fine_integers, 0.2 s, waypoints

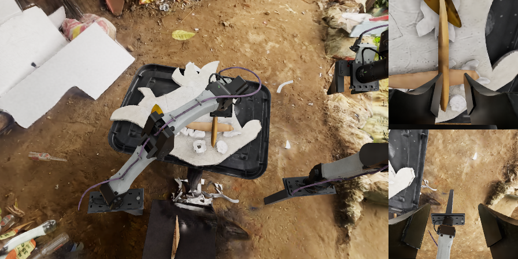R 274 -446 307, 45 1 -89, -1 -100 -2, 87. L 317 -46 98, 42 -16 -89, -17 -98 10, 38. Camera -137 146 910, 43 -8 -90, -8 -100 5
27432,-44643,30722,-30391,259,-7156,8700,31690,-4552,9774,29213,-2096,6691,3800

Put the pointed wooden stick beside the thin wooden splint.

27426,-44638,30727,-30389,256,-7156,8700,32896,-3421,8720,29839,-2584,6941,3726
